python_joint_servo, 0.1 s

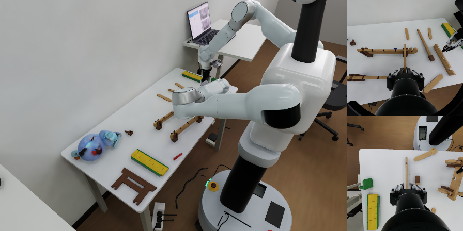R joints 46 68 -147 71 -27 36 7, 512 -378 61, 0 0 -100, -2 100 0, 29. L joints -7 -87 77 -89 -126 -2 -72, 454 -137 64, 49 -9 -86, -18 -98 0, 10. Camera -2 800 962, 41 -62 -67, -84 -55 0
right.servo_j([0.807, 1.183, -2.574, 1.233, -0.473, 0.629, 0.119])
right.gripper.move(0.029)
left.servo_j([-0.127, -1.522, 1.337, -1.560, -2.193, -0.030, -1.261])
left.gripper.move(0.010)

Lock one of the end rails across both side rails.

right.gripper.move(0.028)
left.servo_j([-0.116, -1.526, 1.345, -1.548, -2.185, -0.035, -1.253])
left.gripper.move(0.000)
